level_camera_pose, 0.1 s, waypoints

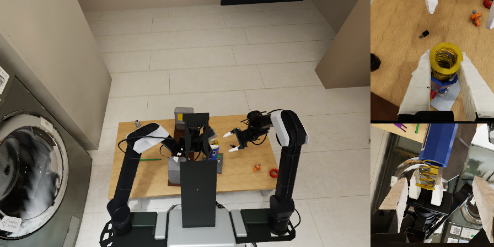R 192 939 506, -78 63 -6, 29 27 -92, 69. L 124 941 505, 82 48 31, 36 -1 -93, 30. Camera 1439, -2 83 56, 100 3 0
R548735377422563494529527408069 L531735376582548531536499407030

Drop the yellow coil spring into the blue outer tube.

R548735376422563494529527408070 L531737376582549531536499407000
